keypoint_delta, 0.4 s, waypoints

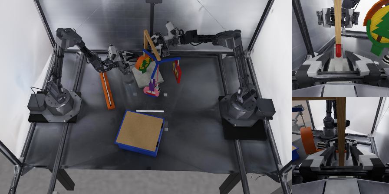R 6 1002 1022, -95 0 -30, -30 -1 95, 39. L -42 1076 1004, 95 1 30, 30 0 -95, 35. Camera 1206, 0 82 57, 100 0 0

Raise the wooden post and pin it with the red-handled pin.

R499500501488500535511501460 L500500501490496531512497465
